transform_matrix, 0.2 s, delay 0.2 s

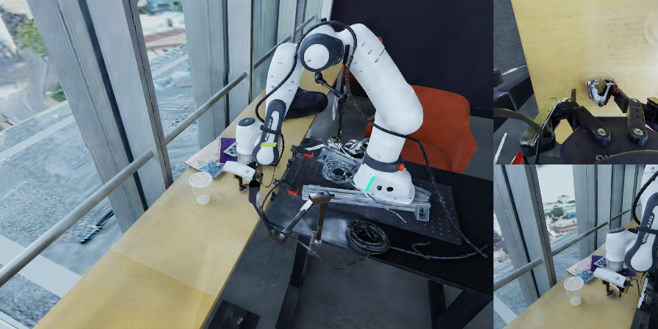R 498 98 26, 0 -1 -100, 100 -6 0, 66. Camera 87 993 935, 33 -71 -62, -91 -42 0
matrix: 0.063 0.998 -0.004 0.498 0.998 -0.063 -0.008 0.098 -0.008 -0.004 -1.000 0.026; gripper: 0.066

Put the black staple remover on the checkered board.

matrix: 0.079 0.997 -0.006 0.504 0.997 -0.079 0.001 0.099 0.001 -0.006 -1.000 0.018
